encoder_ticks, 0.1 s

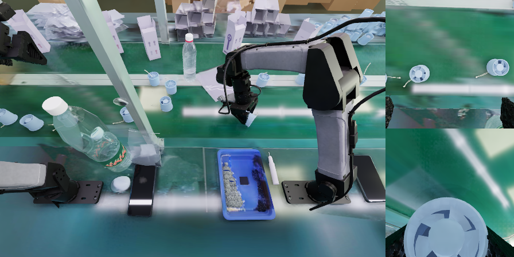R joints 36 131 102 -85 7 -15, 281 -221 41, -27 -34 -90, 78 -63 0, 50. L joints 12 77 97 -84 6 9, 276 441 306, 44 -2 -90, 0 -100 2, 94. Camera -84 3 556, 52 0 -85, 0 -100 0
2455,3534,3204,1077,2126,1882,50,2180,2929,3154,1094,2120,2156,94

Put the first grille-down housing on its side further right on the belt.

2447,3542,3182,1097,2125,1873,7,2180,2929,3154,1094,2120,2156,94
